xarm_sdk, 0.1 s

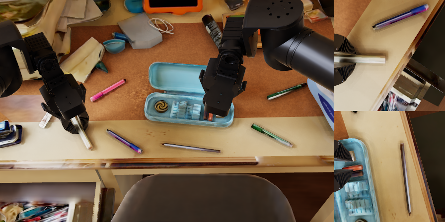R 531 -64 44, 2 10 -100, 27 96 10, 13. L 499 275 16, -15 -10 -98, -52 86 -1, 13. Camera -8 7 860, 54 5 -84, 1 -100 -5
right.set_servo_cartesian([531.0, -63.6, 44.2, 174.4, -0.4, 164.3])
right.set_gripper_position(118)
left.set_servo_cartesian([498.9, 274.9, 16.3, -179.7, -10.2, -148.8])
left.set_gripper_position(119)

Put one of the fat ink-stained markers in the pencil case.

right.set_servo_cartesian([503.7, -60.2, 53.6, 171.4, -3.3, 147.9])
right.set_gripper_position(134)
left.set_servo_cartesian([497.8, 274.4, 31.8, -179.9, -10.2, -148.8])
left.set_gripper_position(56)
